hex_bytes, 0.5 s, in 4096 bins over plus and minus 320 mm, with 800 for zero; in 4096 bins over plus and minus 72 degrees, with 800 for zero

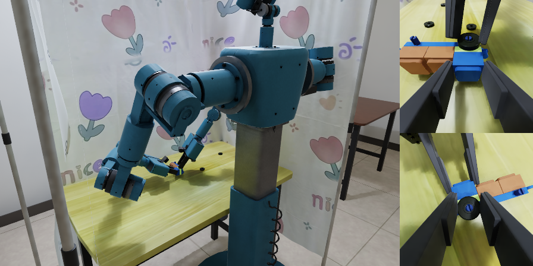R -95 630 1271, -54 83 -13, -25 0 97, 24. L -132 654 1250, 73 50 46, 53 0 -85, 30. Camera 689, 0 34 94, 100 0 0

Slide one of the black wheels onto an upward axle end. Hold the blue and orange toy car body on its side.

8068037ED800800800814800800800800800800A7B
